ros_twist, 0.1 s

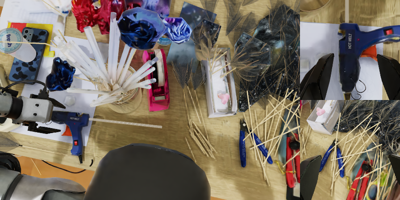R 179 -333 185, 67 45 -58, 54 -84 -3, 82. L 147 272 62, 5 -62 -78, -100 -9 1, 55. Camera 108 21 708, 21 5 -98, 23 -97 0

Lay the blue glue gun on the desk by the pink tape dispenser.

right_twist: {linear: {x: 0.000, y: 0.000, z: 0.000}, angular: {x: 0.00, y: 0.00, z: 0.00}}
right_gripper: {position: 0.082}
left_twist: {linear: {x: 0.002, y: 0.026, z: 0.000}, angular: {x: 0.02, y: 0.00, z: 0.06}}
left_gripper: {position: 0.056}
